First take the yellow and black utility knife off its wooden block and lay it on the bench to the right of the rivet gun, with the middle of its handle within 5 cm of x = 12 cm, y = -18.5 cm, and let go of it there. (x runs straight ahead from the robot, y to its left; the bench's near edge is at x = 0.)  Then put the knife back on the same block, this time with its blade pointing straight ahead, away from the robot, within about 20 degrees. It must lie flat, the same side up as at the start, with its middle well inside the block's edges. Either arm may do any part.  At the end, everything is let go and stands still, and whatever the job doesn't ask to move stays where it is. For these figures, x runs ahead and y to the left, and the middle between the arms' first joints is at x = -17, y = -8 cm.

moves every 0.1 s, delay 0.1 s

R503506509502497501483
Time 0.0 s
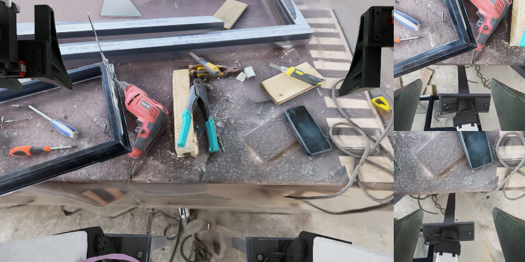C563 R574564304504588548600498495087 L434564316502589546600497500087

R506512519503494501483
R509518529505490502490
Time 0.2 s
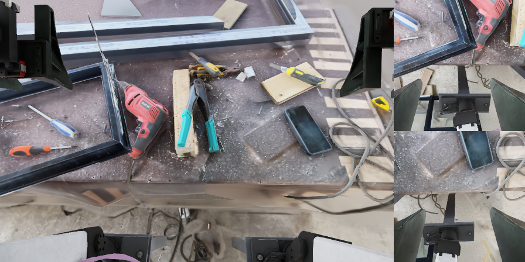C563 R574566306503587548600498497071 L434564316502589546600497500087

R511521533506487503500
R511524535506485503500
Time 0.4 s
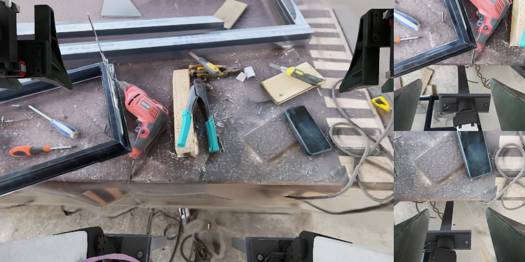C563 R577569312500586551600499501071 L434564316502589546600497500087

R506516524505488503500
R505515524505487503500
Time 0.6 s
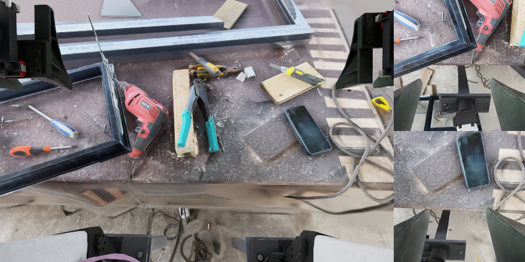C563 R579574317496585552600500508071 L434564316502589546600497500087

R507515529507487503500
R510521535507485504500
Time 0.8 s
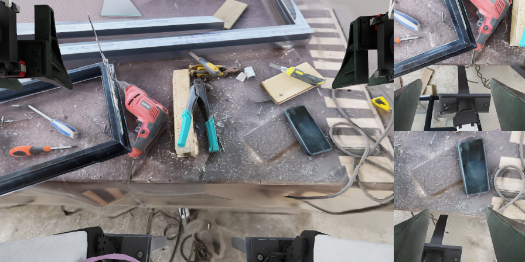C563 R581576323491582556599501515071 L434564316502589546600497500087

R506519526504488504500
R506518526505487503500
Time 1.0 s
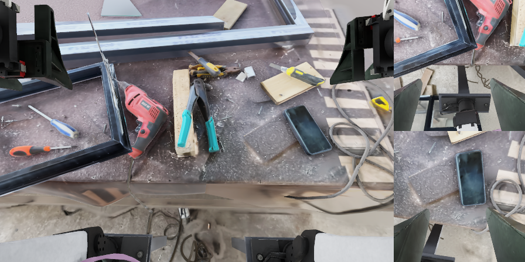C563 R582580326487582555598503519071 L434564316502589546600497500087

R507516531508487503500
R509519535509485504500
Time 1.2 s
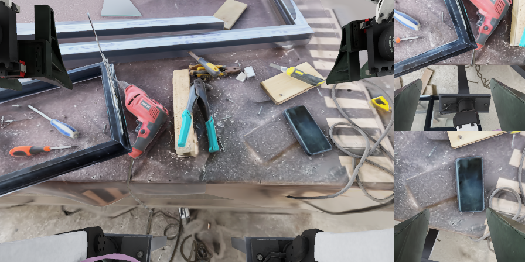C563 R583582331484580558597502525071 L434564316502589546600497500087

R506518526506488504500
R506518526506487504500
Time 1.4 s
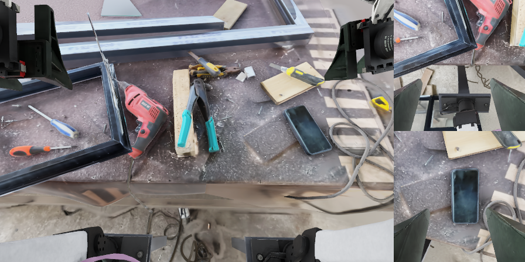C563 R585588337478578558595504532071 L434564316502589546600497500087

R507516530508487503500
R511518536509486503500
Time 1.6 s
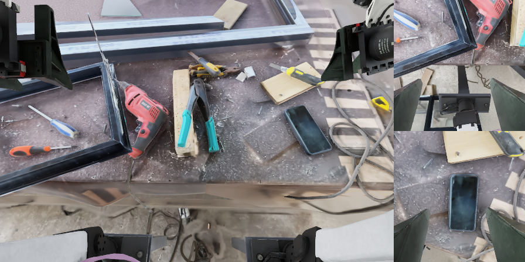C563 R586591340474577559593504536071 L434564316502589546600497500087

R509511530508488503500
R509506532510488503500
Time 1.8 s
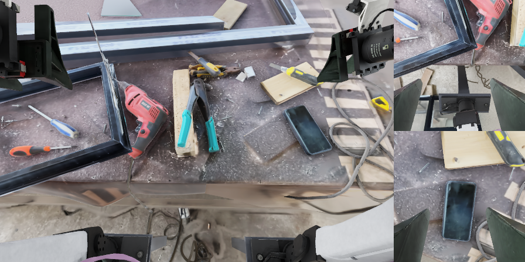C563 R587597344469576557591507541071 L434564316502589546600497500087

R511503537513487502500
R513507541513485502500
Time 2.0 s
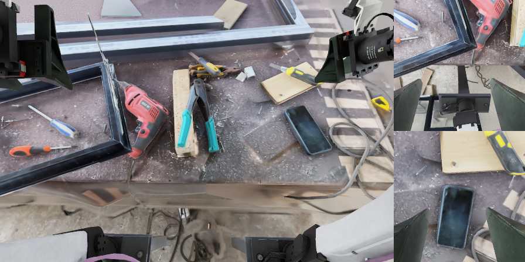C563 R589600350464573558588506548071 L434564316502589546600497500087

R510507531510488502500
R510508531511488502500
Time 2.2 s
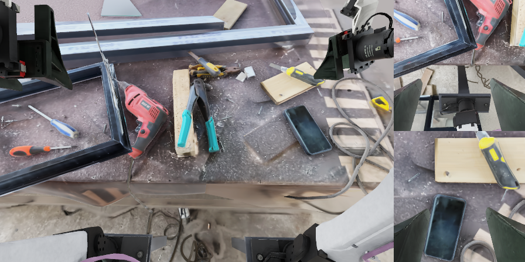C563 R591604355459571557585506553071 L434564316502589546600497500087

R511508534512487502500
R513511540513486503500
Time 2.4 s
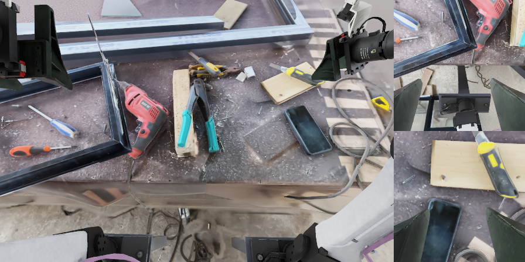C563 R592605359456569557582505557071 L434564316502589546600497500087

R510509530511488503500
R508512527510488503500
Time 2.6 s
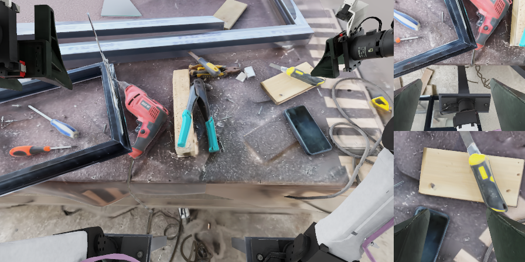C563 R594610364452567557579504562071 L434564316502589546600497500087

R508509527511488503500
R509510528511488503500
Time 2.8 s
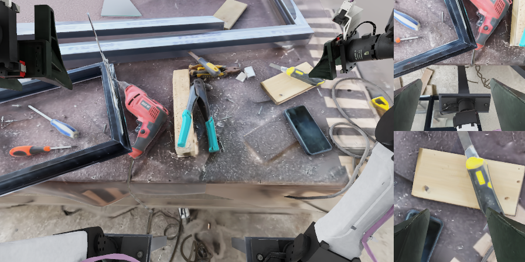C563 R595614369447564556574503567071 L434564316502589546600497500087

R508512523509489503500
R507506518509492502500
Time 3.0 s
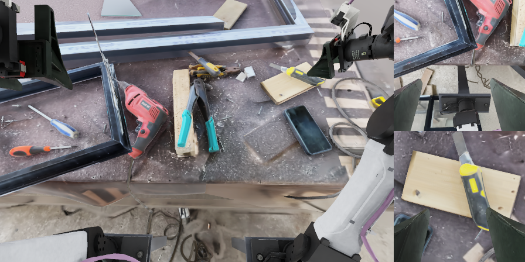C563 R595617371444563554571504570071 L434564316502589546600497500087

R506502516509493501500
R505499514508494502500
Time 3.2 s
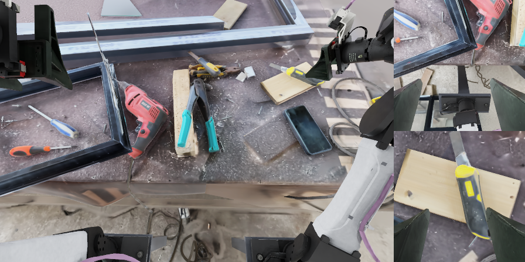C563 R596619374442561553568502573071 L434564316502589546600497500087

R506500513508495502500
R506503510507496502500
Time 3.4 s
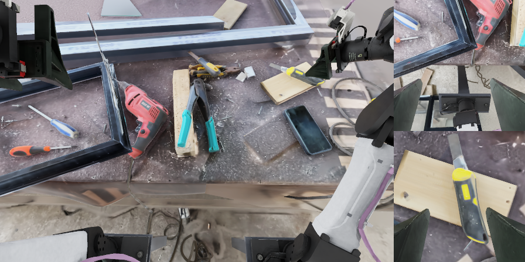C563 R596620376440560553567500575071 L434564316502589546600497500087

R505502508506496502500
R505501508505496502500
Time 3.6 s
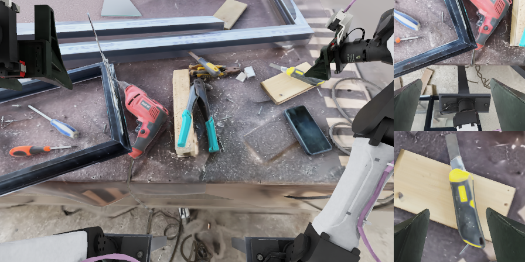C563 R596622376439559553565500576071 L434564316502589546600497500087

R505500510506497502500
R505501509506497502500
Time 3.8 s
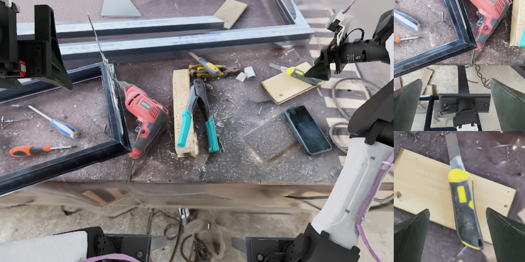C563 R597622377438559552564499577071 L434564316502589546600497500087

R504499506505498502500
R504496505505499502500
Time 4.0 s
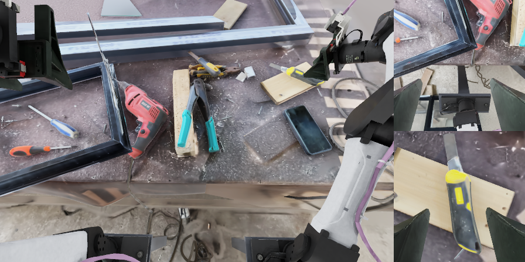C563 R597623378437558552563499577071 L434564316502589546600497500087

R504495504504499502500
R504494503504500502500
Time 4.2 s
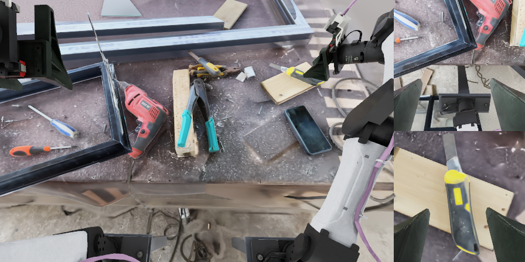C563 R597623378437558552563499577071 L434564316502589546600497500087

R504495503504500502500
R503496502503500502500
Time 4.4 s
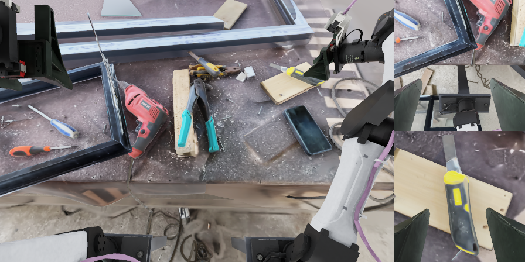C563 R597623378437557552563499577071 L434564316502589546600497500087

R503497502
R502498502
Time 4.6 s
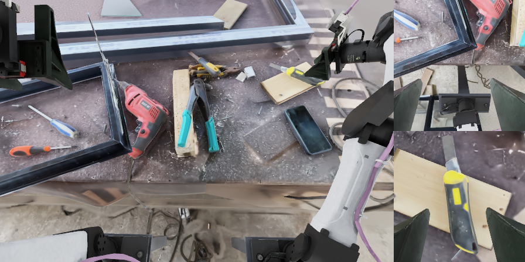C563 R598622378437556553563499577071 L434564316502589546600497500087

R501499502
hold
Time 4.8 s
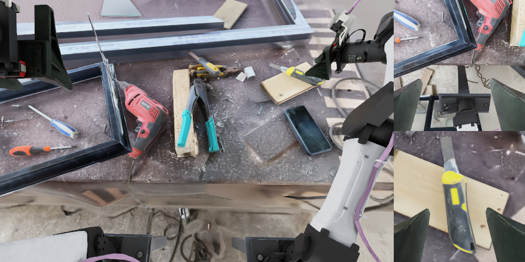C563 R598622379436555554563498577071 L434564316502589546600497500087

hold
hold
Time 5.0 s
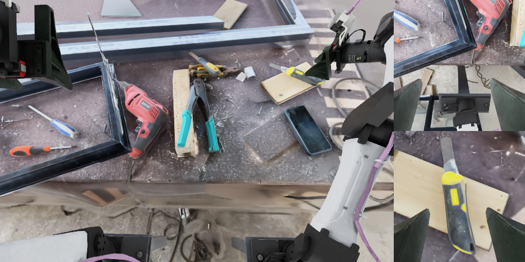C563 R598622379436555554563498577071 L434564316502589546600497500087

hold
hold
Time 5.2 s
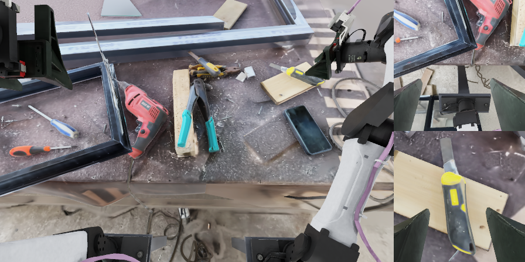C563 R598622379436555554563497577071 L434564316502589546600497500087

hold
hold
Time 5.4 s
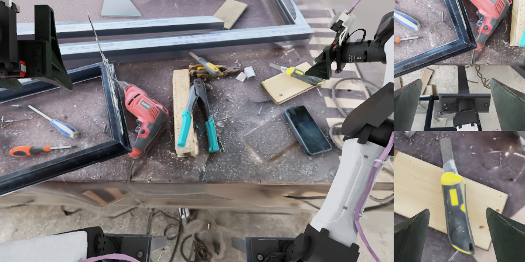C563 R598622379436555554563497577071 L434564316502589546600497500087

R499508500
R499515502501499499500
R498521501
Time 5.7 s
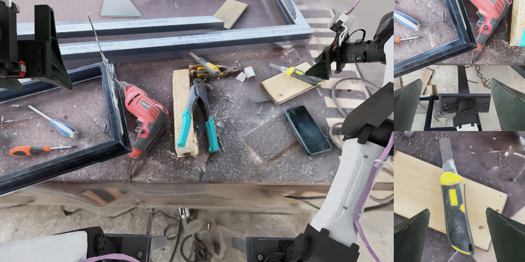C563 R598629380436555553563498578071 L434564316502589546600497500087

R496512498
R497496501503499497500
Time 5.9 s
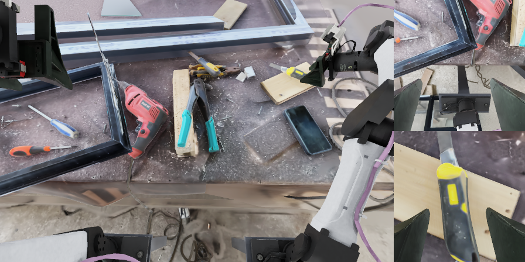C563 R598635379435555552563501578071 L434564316502589546600497500087

R497486502505499496500
R497488502504499497500
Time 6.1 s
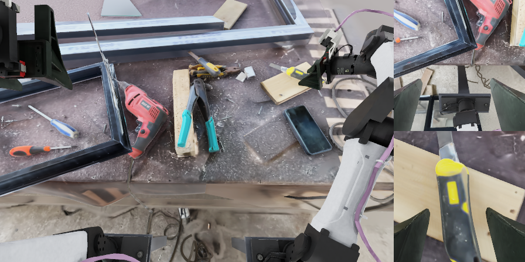C563 R598635379435555553563499578071 L434564316502589546600497500087

R496491501502500497500
R496494501502500497500
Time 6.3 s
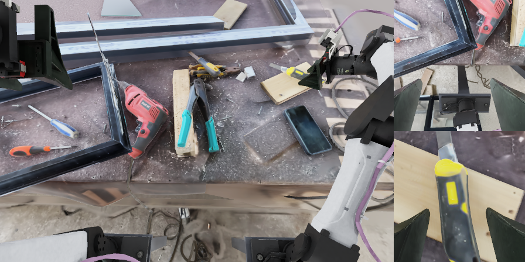C563 R598635379435554554563498578071 L434564316502589546600497500087

R495497500
R496499500
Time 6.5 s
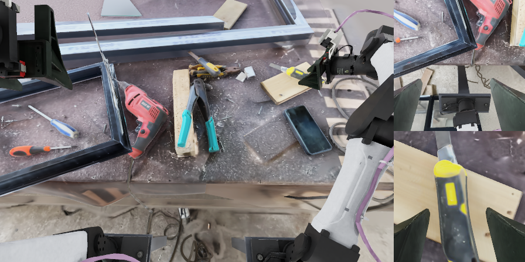C563 R598634380436554555563496578071 L434564316502589546600497500087

R496499499
R497499499
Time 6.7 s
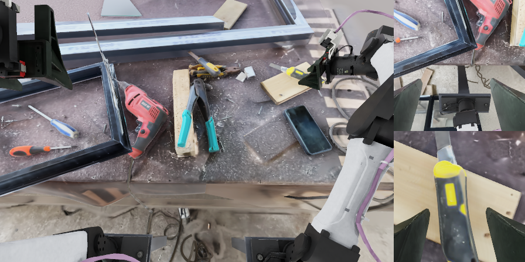C563 R598634380436553555562495578071 L434564316502589546600497500087

R497500498
R497500498
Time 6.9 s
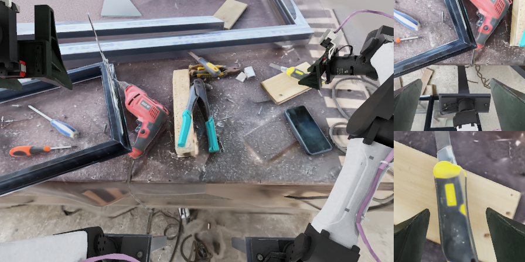C563 R598634380435553555562495578071 L434564316502589546600497500087

R497500498
R497500498
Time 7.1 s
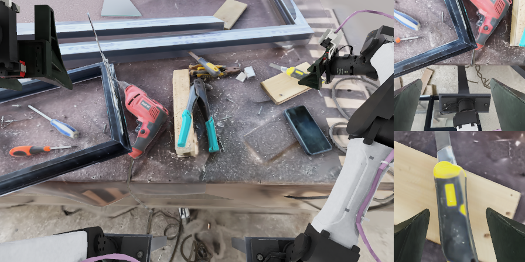C563 R598634380436553555562495578071 L434564316502589546600497500087

R499500498
hold
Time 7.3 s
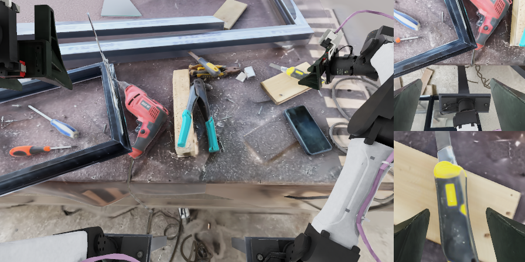C563 R598634380436553555562495578071 L434564316502589546600497500087

hold
hold
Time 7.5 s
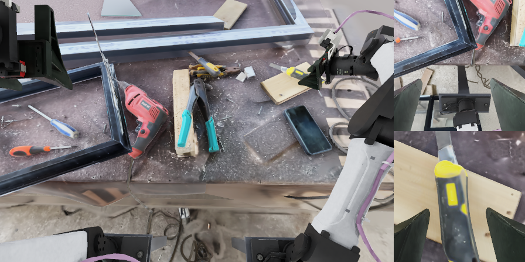C563 R598634380437554555563494578071 L434564316502589546600497500087

hold
hold
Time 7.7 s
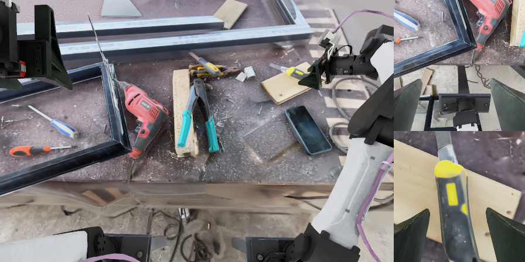C563 R598634380437555555563494578071 L434564316502589546600497500087

hold
hold
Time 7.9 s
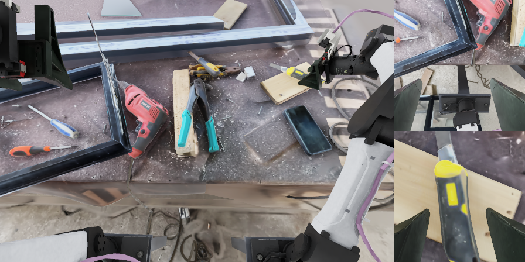C563 R598634380437555555563494578071 L434564316502589546600497500087

R499499500500499501462
R499498500500499500462
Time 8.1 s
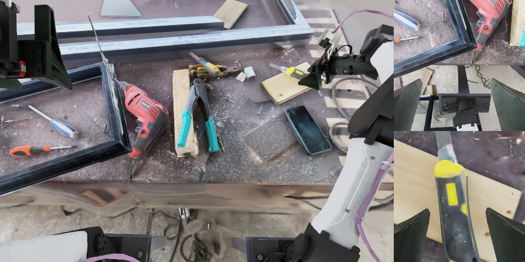C563 R597634379437556554563496578055 L434564316502589546600497500087

R500497502501499500478
R501497503502499500494
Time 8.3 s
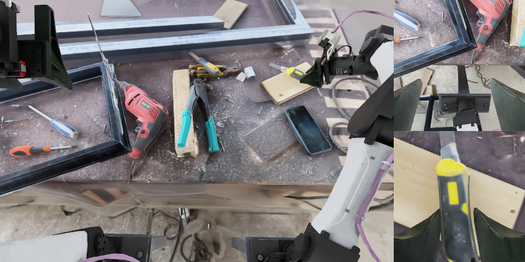C563 R597635379437556554563496578039 L434564316502589546600497500087

R501496504503499500494
R501496504503499500494
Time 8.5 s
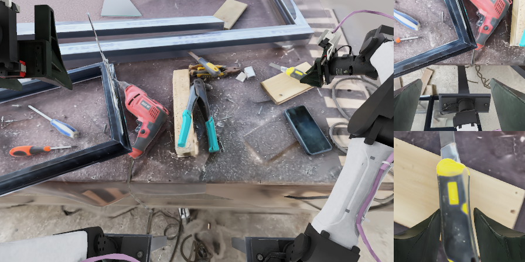C563 R597635379437556554563496578039 L434564316502589546600497500087

R501497503502499500504
R501497503
R501497504
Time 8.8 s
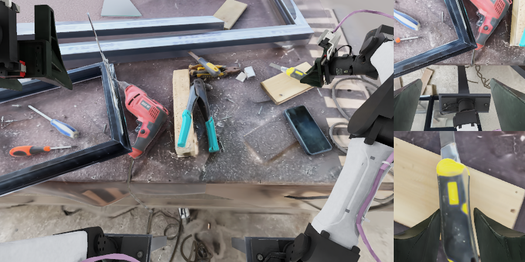C563 R598634379438557554563496577039 L434564316502589546600497500087

R499499503
R498501501
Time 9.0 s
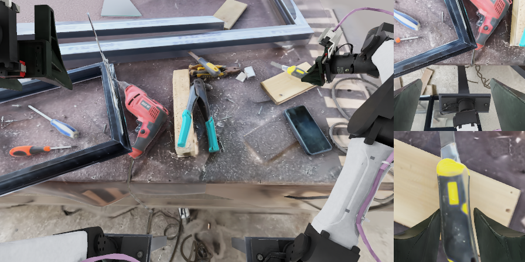C563 R598633379438557554563494578039 L434564316502589546600497500087

R498502500
R498500500
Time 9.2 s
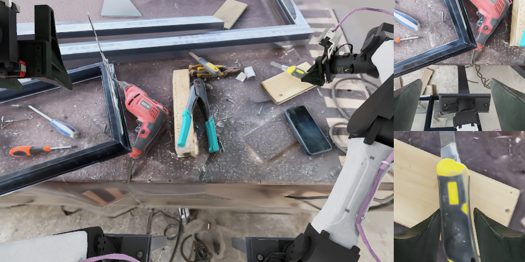C563 R598634379438557554563495578039 L434564316502589546600497500087

R498498501
R499497501
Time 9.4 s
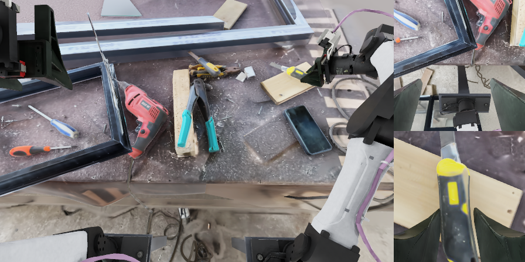C563 R598634379437556554563495578039 L434564316502589546600497500087

R499498500
hold
